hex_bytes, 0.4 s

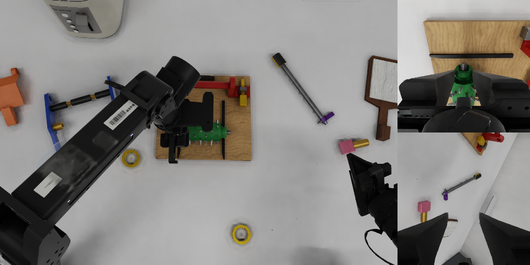R 290 591 79, -19 61 77, -40 -76 51, 46. L -35 700 178, 19 98 1, 2 -1 100, 27. Camera 759, 0 97 24, 100 0 0

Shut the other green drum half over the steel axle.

8008008008008008007B37F48087FC800800800FF0
